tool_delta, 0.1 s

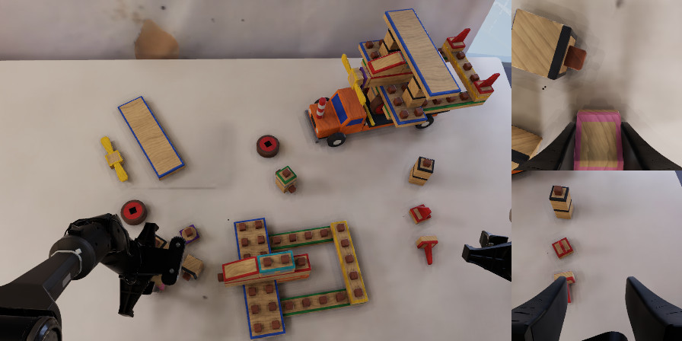R 388 658 232, 10 74 67, 99 1 -15, 44. L -194 823 215, 17 98 -3, -17 0 -99, 31. Camera 845, 0 88 48, 100 0 0

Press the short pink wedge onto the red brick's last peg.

R516488521502482527501 L503498489501500500469
